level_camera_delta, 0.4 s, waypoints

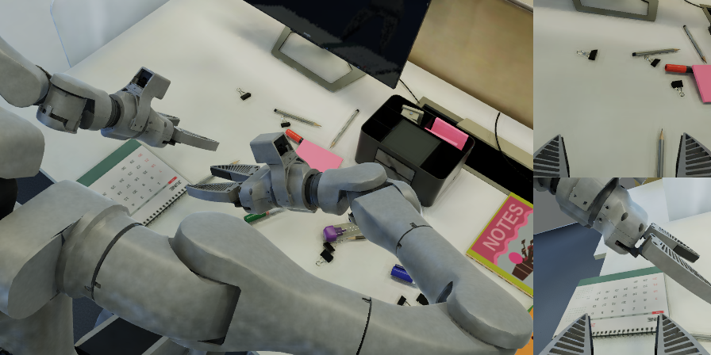R -106 931 632, -80 47 38, 55 29 78, 63. L -144 990 791, 53 75 40, 74 -16 -66, 109. Camera 1074, 1 82 57, 100 -1 0

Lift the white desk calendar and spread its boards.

R449520459469537523501 L500501497500499498501
